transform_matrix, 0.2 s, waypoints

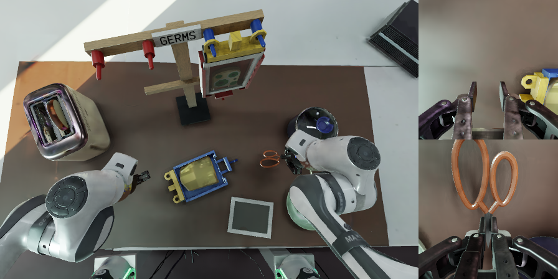R 507 -314 63, 2 3 -100, 100 9 2, 8. L 417 250 93, 0 0 -100, 39 -92 0, 36. Camera 470 4 763, 15 -2 -99, 0 -100 2
right matrix: -0.093 0.995 0.019 0.507 0.995 0.093 0.028 -0.314 0.026 0.022 -0.999 0.063; gripper: 0.008
left matrix: 0.920 0.392 -0.001 0.417 0.392 -0.920 0.004 0.250 0.001 -0.004 -1.000 0.093; gripper: 0.036

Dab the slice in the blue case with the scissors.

right matrix: -0.095 0.995 0.020 0.511 0.995 0.095 0.030 -0.313 0.028 0.022 -0.999 0.062; gripper: 0.000
left matrix: 0.920 0.392 0.000 0.416 0.392 -0.920 0.005 0.250 0.002 -0.005 -1.000 0.093; gripper: 0.035
